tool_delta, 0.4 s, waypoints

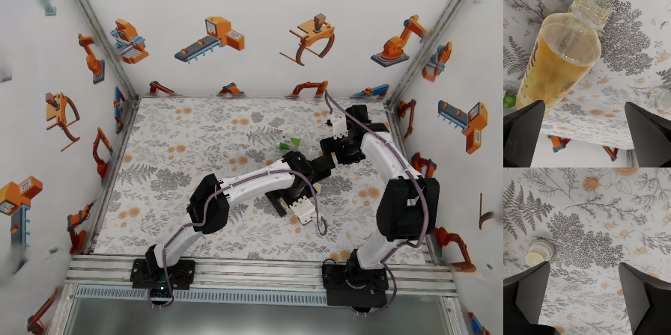R 294 838 487, -12 94 33, 95 1 31, 77. L 92 856 397, -3 99 13, -83 5 -55, 89. Camera 942, -1 87 49, 100 1 0

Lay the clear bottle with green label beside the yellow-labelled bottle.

R601429536534509427501 L483538479500509418501
